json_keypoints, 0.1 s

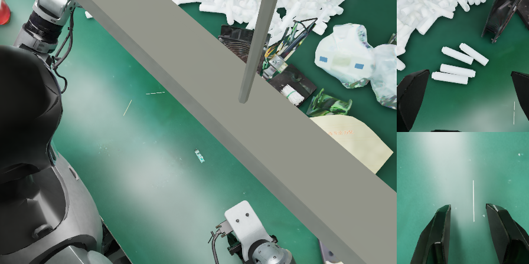R 232 -200 29, 6 49 -87, 99 -14 -2, 32. L 354 286 156, 73 -30 -61, -35 -94 5, 82. Camera 126 -201 722, 23 31 -92, 80 -61 0
{"right": {"points": [225.0, -259.5, 133.4, 205.9, -196.7, 29.6, 257.7, -204.2, 28.7]}, "left": {"points": [266.2, 322.0, 229.3, 336.0, 238.0, 158.2, 371.2, 333.4, 152.9]}}

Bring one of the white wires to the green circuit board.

{"right": {"points": [225.7, -258.6, 135.0, 206.6, -196.1, 31.2, 257.8, -202.9, 30.5]}}
